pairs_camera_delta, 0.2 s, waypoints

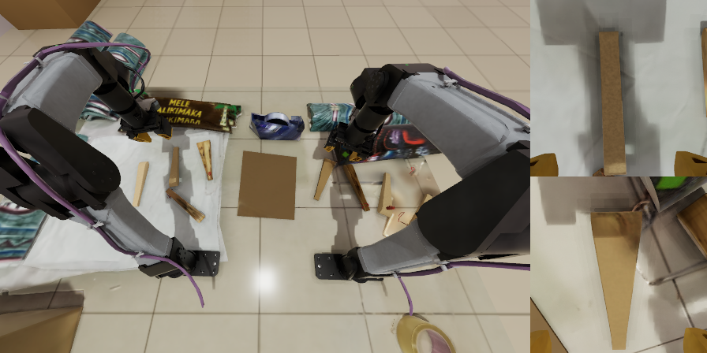R 246 -78 506, -1 40 92, 90 39 -16, 63. L -362 -133 526, 1 38 92, 99 -16 5, 54. Camera 563, 0 -40 -92

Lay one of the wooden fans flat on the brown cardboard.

R: position x=-1 y=+5 z=+0 rotation rx=-1.0 ry=+0.2 rz=+0.4 grip=-1 | L: position x=-4 y=+8 z=+0 rotation rx=-1.6 ry=-0.5 rz=-0.8 grip=-3
